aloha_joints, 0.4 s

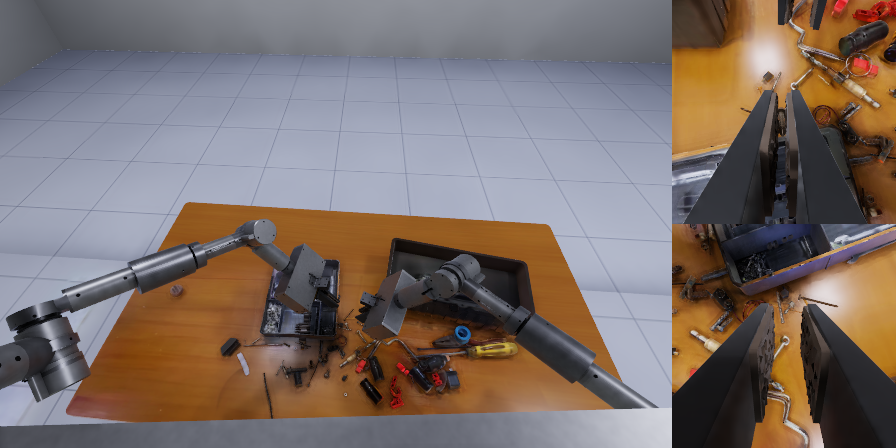R joints 115 -95 -115 -76 40 59 -29, 463 -76 114, 22 45 -87, 90 -44 0, 13. L joints 44 103 -51 -49 -77 56 75, 498 3 122, -17 -64 -75, -97 26 0, 3. Torso joints 17. Base. Camera 88 -4 896, 66 -1 -75, -2 -100 -1
[0.776, 1.799, -0.882, -0.848, -1.346, 0.979, 1.317, 0.04, 2.009, -1.651, -2.001, -1.328, 0.695, 1.027, -0.515, 0.16, 0.017, 0.000, 0.000, 0.000]

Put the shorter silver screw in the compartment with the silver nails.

[0.781, 1.794, -0.859, -0.841, -1.292, 0.933, 1.231, 0.00, 2.027, -1.662, -1.988, -1.356, 0.601, 1.132, -0.403, 0.16, 0.017, 0.000, 0.000, 0.000]
